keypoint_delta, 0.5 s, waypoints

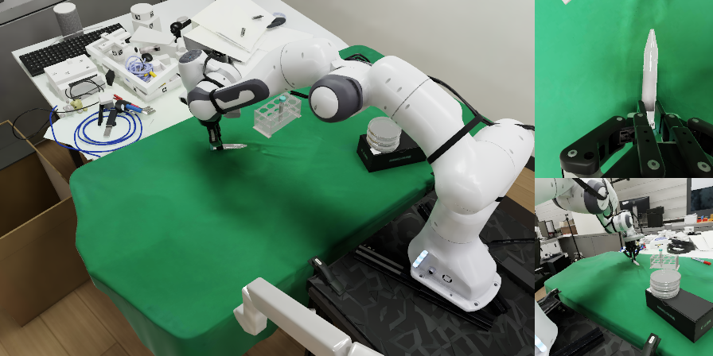R -143 1035 1098, 18 98 2, 9 0 -100, 15. Camera 1053, 1 74 68, 100 -1 0

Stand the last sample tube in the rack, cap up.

R505455494542479533523491567
